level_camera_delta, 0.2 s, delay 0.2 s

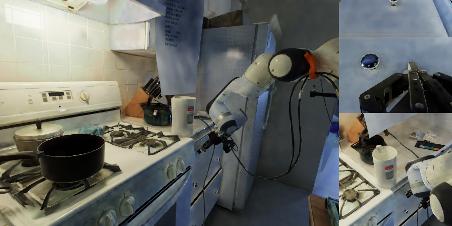R 210 445 1044, -54 78 32, -52 -1 -85, 0. Camera 514, 1 21 98, 100 -7 0

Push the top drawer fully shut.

R478510516500502498500
